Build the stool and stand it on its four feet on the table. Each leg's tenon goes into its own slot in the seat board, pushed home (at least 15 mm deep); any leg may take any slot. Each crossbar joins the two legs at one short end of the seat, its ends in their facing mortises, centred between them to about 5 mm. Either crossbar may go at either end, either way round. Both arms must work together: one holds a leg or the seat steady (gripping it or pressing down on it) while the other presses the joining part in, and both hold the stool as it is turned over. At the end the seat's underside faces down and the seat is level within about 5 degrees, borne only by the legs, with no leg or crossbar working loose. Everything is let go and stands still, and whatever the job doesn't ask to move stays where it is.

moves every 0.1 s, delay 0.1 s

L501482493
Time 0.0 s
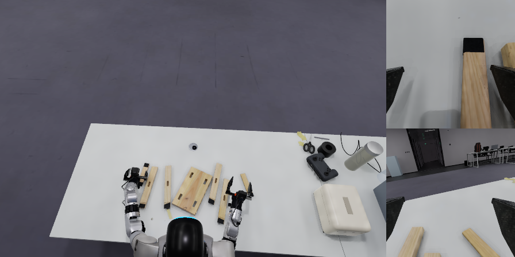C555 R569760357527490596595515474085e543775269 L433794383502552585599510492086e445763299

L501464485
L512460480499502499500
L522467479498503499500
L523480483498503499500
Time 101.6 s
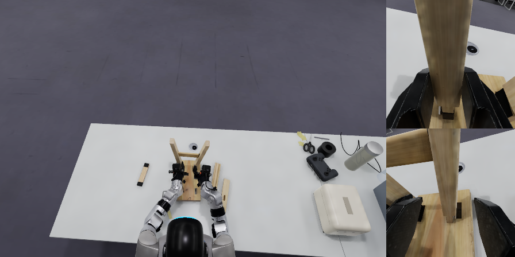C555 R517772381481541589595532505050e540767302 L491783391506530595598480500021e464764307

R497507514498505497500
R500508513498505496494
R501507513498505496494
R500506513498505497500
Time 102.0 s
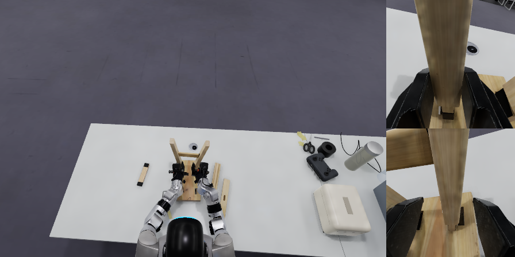C555 R515774385486543589595530500047e538765304 L491783391506530595598480500021e464764307

R501505509499504497500
R502504507499504497500
R503503507500504497500
R502502509500504497500
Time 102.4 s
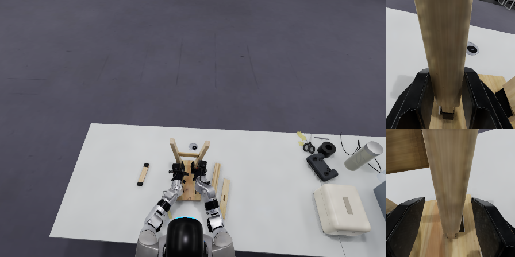C555 R515777388491545589596528496045e536763307 L491783391506530595598480500021e464764307

R502502509500504497500
R502503509499503497500
R502502506500503498500
R502500504500502499460
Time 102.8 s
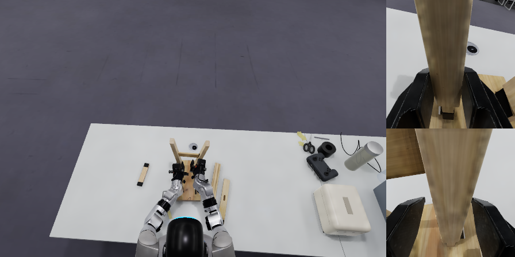C555 R515778391495546588596526492045e534762308 L491783391506530595598480500021e464764307

R502498502501501499460
R501498501500500499471
R501497501501500499480
R501497501501500499480
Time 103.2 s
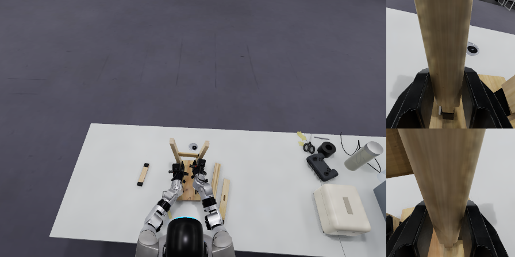C555 R515779391496547588596526491022e534761309 L491783391506530595598480500021e464764307

R501497502501500499480
R501497501
R501497501
R501498501
R501498501
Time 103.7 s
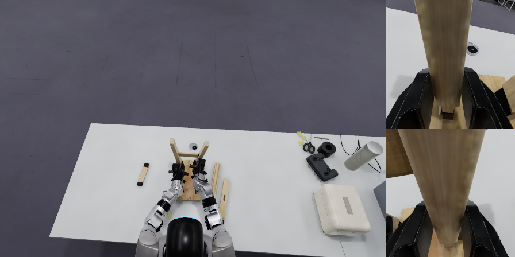C555 R515778391496547588596525491022e534761309 L491783391506530595598480500021e464764307

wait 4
R501497501502499497490 L499498501502500502490
R502495502504497494490 L498496503505500504490
R503494503506495492490 L497494504507500506490
R503494503506495491490 L496493505507500507490
